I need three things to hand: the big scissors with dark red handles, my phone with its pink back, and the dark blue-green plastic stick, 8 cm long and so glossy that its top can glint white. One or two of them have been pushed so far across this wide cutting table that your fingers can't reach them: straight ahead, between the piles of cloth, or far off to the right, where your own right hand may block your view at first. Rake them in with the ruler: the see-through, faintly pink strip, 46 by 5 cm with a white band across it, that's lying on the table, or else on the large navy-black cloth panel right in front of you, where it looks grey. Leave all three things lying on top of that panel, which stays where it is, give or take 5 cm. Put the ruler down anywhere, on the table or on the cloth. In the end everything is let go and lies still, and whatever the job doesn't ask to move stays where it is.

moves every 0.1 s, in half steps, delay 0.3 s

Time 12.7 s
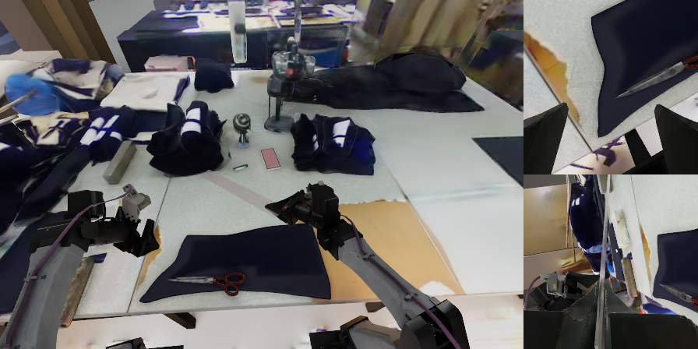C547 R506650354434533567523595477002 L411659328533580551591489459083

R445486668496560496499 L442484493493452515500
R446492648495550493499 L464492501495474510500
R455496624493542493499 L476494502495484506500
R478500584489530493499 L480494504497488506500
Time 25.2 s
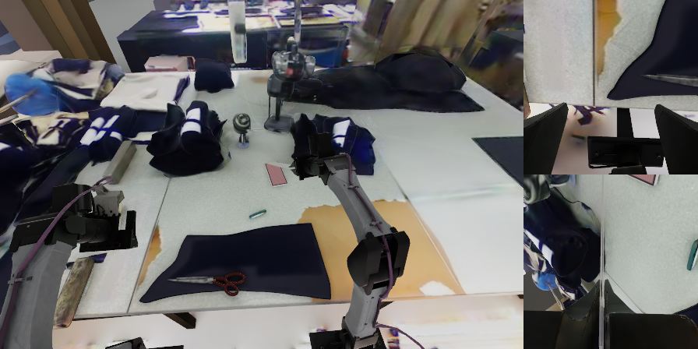C547 R531650394482570570517572433002 L396654323496588546600501507083

R537520405486498495499
R539520403486498495499
R539520403486496497499
R537522407486496497499
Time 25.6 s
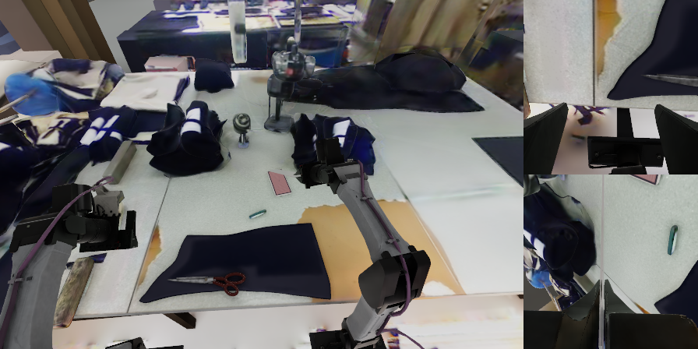C547 R534647381482572567518570431002 L396654323496588546600501507083

R534522409486496497499
R530522416486496495499
R527520422486496495499
R526520430486498495499
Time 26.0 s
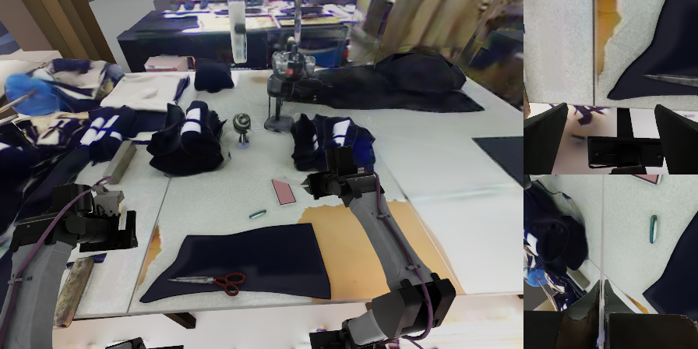C547 R539645368483573566519568429002 L396654323496588546600501507083

R526522434484498497499
R519526464500498500499
R511532491514498503499
R506532503524498506499
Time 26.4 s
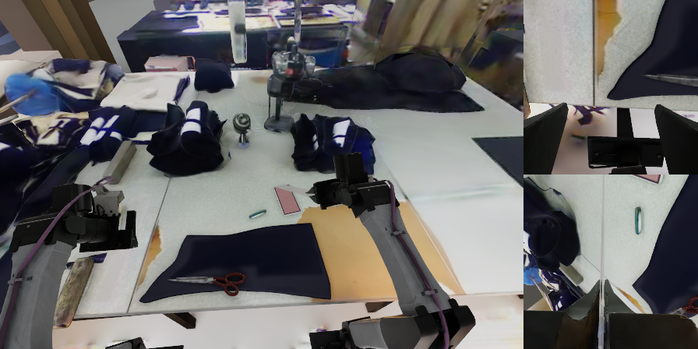C547 R541643358483575563520566427002 L396654323496588546600501507083

R506526501526498506499
R513492469527498509499
R519464442529498509499
R519468447522498506499
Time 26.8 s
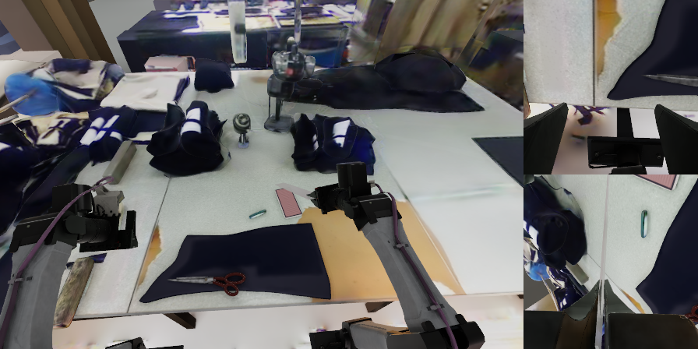C547 R542645358482569570519572433002 L396654323496588546600501507083

R511484469512498503499
R507516491
R506530497
R506528497
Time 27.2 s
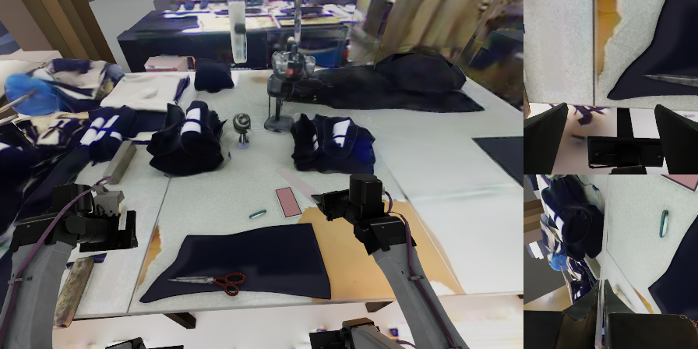C547 R544638353479555581515584448002 L396654323496588546600501507083

R506528497
R505518494
R502508496
hold
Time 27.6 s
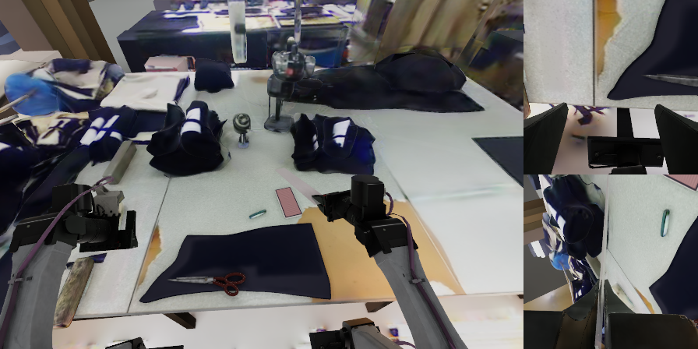C547 R544639352479555581515584447002 L396654323496588546600501507083

R500496496
R500494496
R500496498
hold
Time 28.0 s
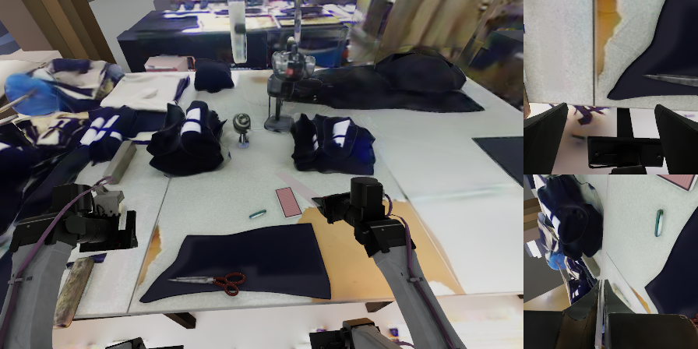C547 R544642352479556580516583446002 L396654323496588546600501507083

hold
hold
R555516489504494500499
R610530478506486501499
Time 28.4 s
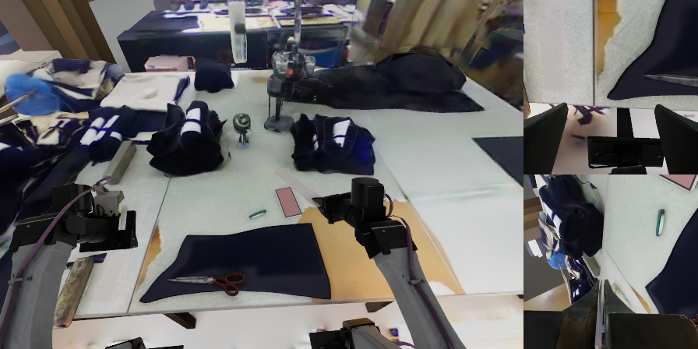C547 R544641352479555580516583447002 L396654323496588546600501507083

R644542467508478501499
R630540462512462501499
R614540458514450503499
R610542458516446503499
R604544461526450504499
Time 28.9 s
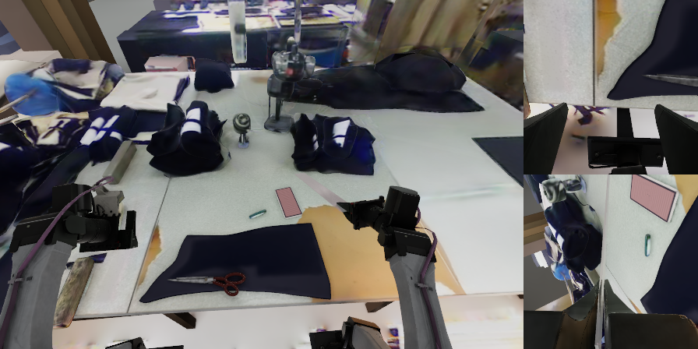C547 R568646349483554582512584447002 L396654323496588546600501507083

R603530467542456500499
R591544466554466499499
R583564465560474501499
R568590460564484508499
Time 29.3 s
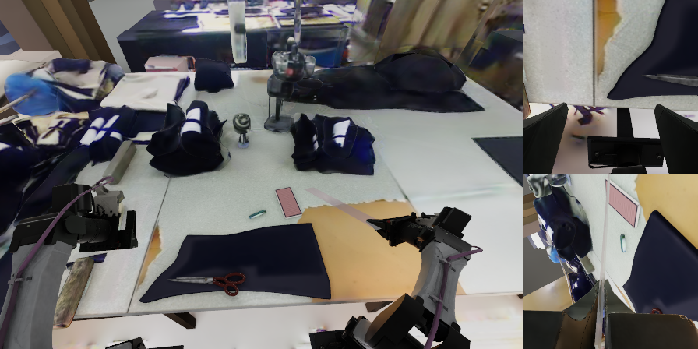C547 R592660342468554578512584447002 L396654323496588546600501507083

R556616455565492514499
R531602467551494509499
R520580484539498495499
R512558497527498486499
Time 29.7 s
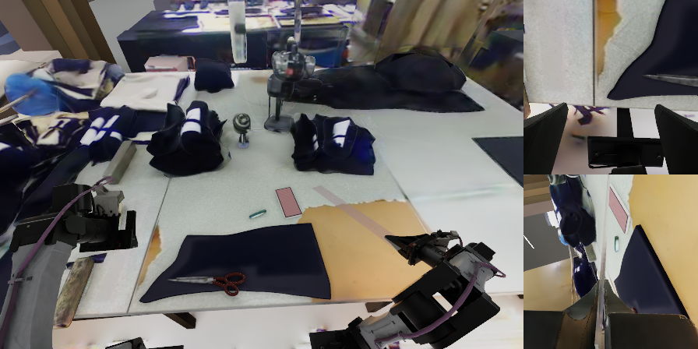C547 R609676335460535585511594466002 L396654323496588546600501507083

R512558497517502493499
R510564497500502496514
R506562497488504499508
R500558496472502497517
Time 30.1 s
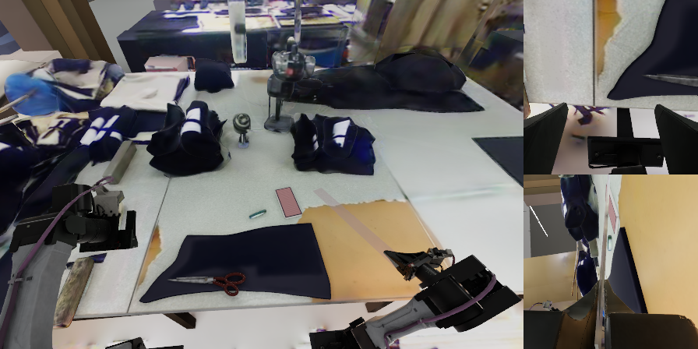C547 R612691331458524588511597479002 L396654323496588546600501507083

R492554495460504502510
R490550495452504500521
R490546497450504495514
R490528501464502499508
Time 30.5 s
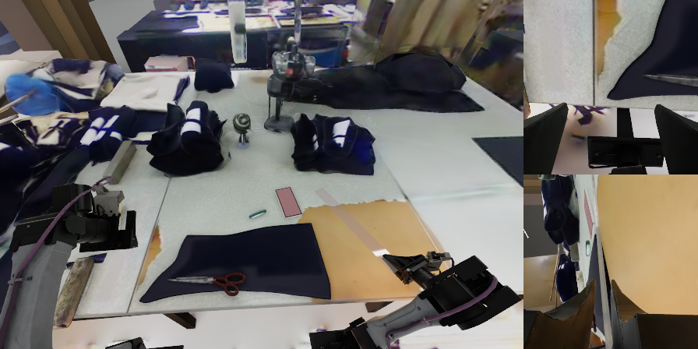C547 R615702331462530587522595477017 L396654323496588546600501507083

R490516499476502504500
R490506499487502507500
R490500503493502505500
R488496505495500506500
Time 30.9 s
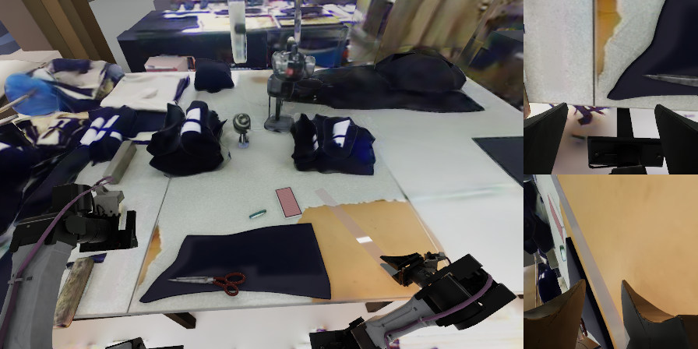C547 R616709330465548580526587459034 L396654323496588546600501507083

R488494505497500506500
R491494505
R494496501
R494498501
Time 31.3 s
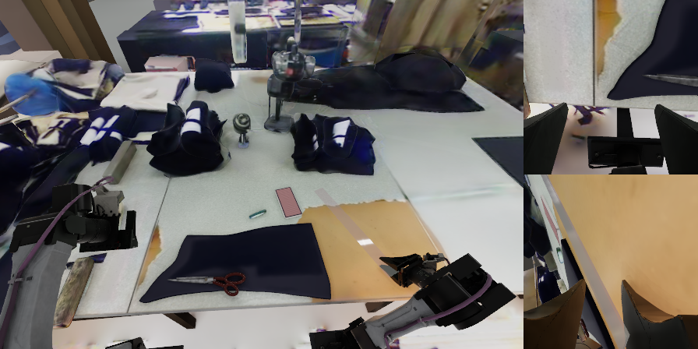C547 R615710329466551579525586455034 L396654323496588546600501507083

R496498502
R496498502
hold
hold
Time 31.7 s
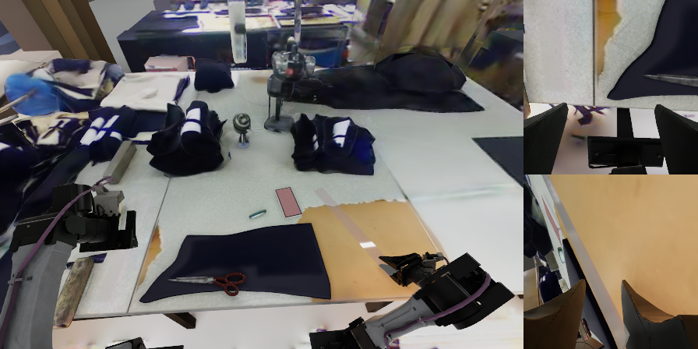C547 R615709330465551579524586454034 L396654323496588546600501507083

R508498481498500500500
R517500463
R533502451499500492500
R553506447501500484500
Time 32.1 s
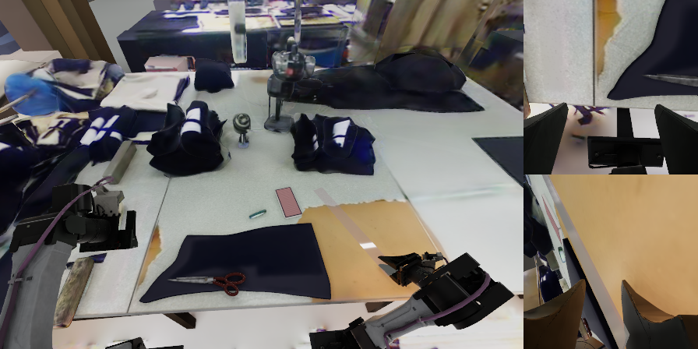C547 R614709329465551578523586454034 L396654323496588546600501507083

R553498447498494476500
R549492448495490471500
R545460452490480459500
R544426456487474445500
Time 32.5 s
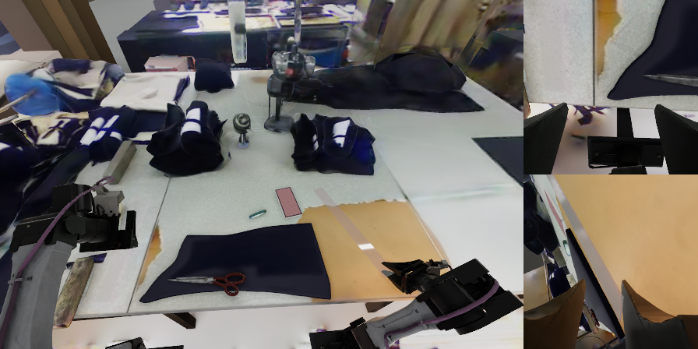C547 R615707322463552577518586451034 L396654323496588546600501507083

R503436512496468437540
R460466567503464440540
R408494604502462458534
R380504608496468476513
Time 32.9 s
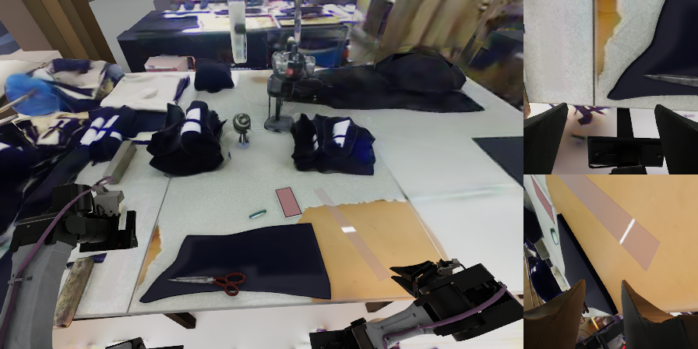C547 R617698316465560572534579449043 L396654323496588546600501507083

R382504606494476479507
R388500608494480479500
R392502609494482479500
R396506609492484475500
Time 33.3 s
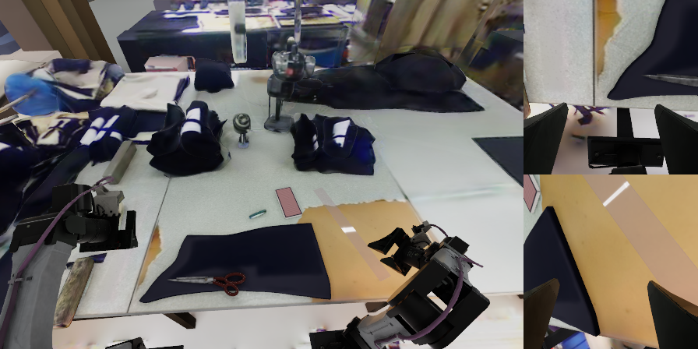C547 R602693335466566568569566470086 L396654323496588546600501507083

R403504614495486471500
R412498629499486468500
R419496639501484464500
R419498641503484462500
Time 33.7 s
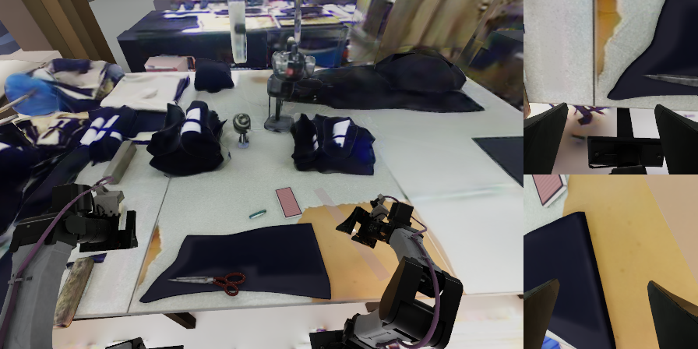C547 R579692354461569561581557487086 L396654323496589546600501507083

R419498643506482460500
R417502641506480460500
R415502643510478459500
R415502645512476457500
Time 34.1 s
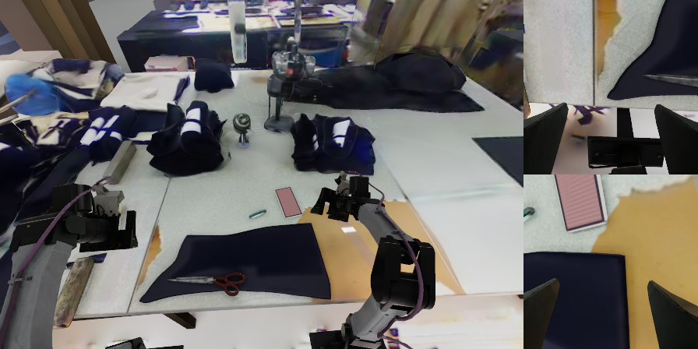C547 R561689372462573557589546502086 L396654323496589546600501507083

R433524622512478461500
R454546604511484467500
R490548565506492474500
R512536541504500480500
